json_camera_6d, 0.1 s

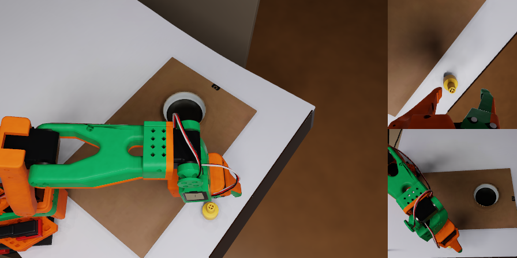R 20 88 500, 13 44 89, 99 -9 -10, 46. Camera 545, 0 -45 -89
{"arm": {"position": [0.020, 0.088, 0.500], "rotation": [-0.032, -0.894, 0.447, 0.991, -0.085, -0.100], "gripper": 0.046}}

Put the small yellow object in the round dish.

{"arm": {"position": [0.019, 0.095, 0.496], "rotation": [-0.010, -0.894, 0.447, 0.992, -0.067, -0.111], "gripper": 0.046}}
